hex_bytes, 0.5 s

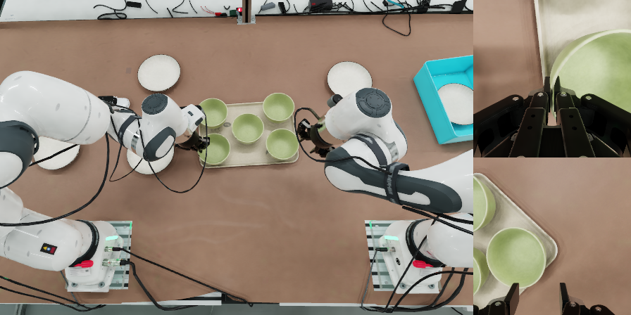R 205 845 326, -14 98 14, 69 20 -70, 46. L -162 987 366, 19 98 -1, 98 -19 -1, 6. Camera 1038, -2 95 32, 100 2 0

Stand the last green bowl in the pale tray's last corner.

8008008008008008007CF8047F97FA8008008007CB
